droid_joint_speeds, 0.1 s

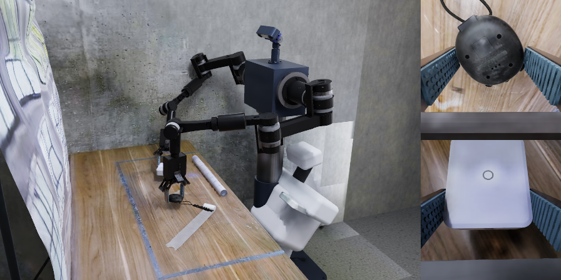R joints -23 43 -80 106 39 -48, 525 -137 52, 26 57 -78, 91 -42 0, 77. L joints 9 88 -29 91 -79 48, 566 182 47, 2 -7 -100, 96 28 0, 68. Camera 932 1684 880, -31 -88 -34, -94 34 0

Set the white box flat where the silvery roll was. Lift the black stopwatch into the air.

[0.02, 0.00, 0.00, 0.00, 0.01, 0.01, 0.17, 0.00, -0.03, -0.06, 0.01, 0.00, -0.02, 0.27]
